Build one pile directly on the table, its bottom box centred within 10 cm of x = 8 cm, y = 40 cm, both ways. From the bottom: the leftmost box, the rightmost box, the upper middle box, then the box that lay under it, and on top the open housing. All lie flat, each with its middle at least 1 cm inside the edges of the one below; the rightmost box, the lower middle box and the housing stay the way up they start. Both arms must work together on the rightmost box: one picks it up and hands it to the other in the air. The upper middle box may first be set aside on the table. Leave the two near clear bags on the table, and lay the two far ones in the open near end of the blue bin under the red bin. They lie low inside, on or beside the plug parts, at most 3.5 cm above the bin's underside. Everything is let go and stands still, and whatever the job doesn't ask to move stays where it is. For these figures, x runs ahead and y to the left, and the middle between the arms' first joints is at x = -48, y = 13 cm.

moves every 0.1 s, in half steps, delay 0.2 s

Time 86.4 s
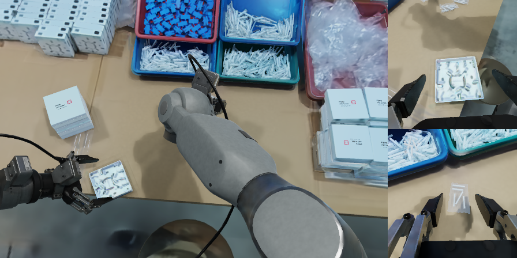C565 R511709371521582554593500463055e533602259 L450708313564570530542501409100e316619287

R500520503 L498524507
R503516503 L499520506e503518500
R500510503 L499512506e500516500
R498506501 L499506506
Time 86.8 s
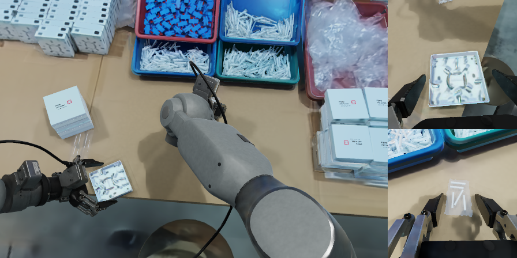C565 R512714371521582553593500463055e533606260 L450713313564571530542501409100e318622289

R497504500500500500460 L499500506500498500460
R497504497500500500460 L499500506500498500460
R495506497500500500460 L499500506500498500460
R496506495498500501463 L498500504500500500460
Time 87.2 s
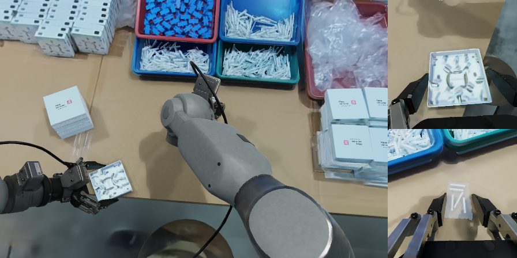C565 R512714372522581554593500463041e533607260 L450714314564571530542500409088e318624289

R496506495498498501463 L498500504500500500460
R497506497497498500463 L498500504500498500460
R497486497 L498474504
R497468497 L498450504
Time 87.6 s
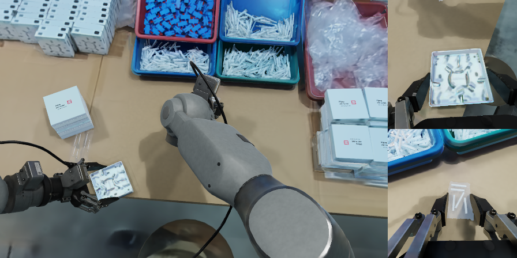C565 R512714372521581554593500463038e533607260 L450714314564571530543500410084e318623288

R492438506e510480487 L487424526
R491414520504498499490e511476486 L474416544
R477426535506492501490 L466428559503502497490
R470448540503490500490 L468444559
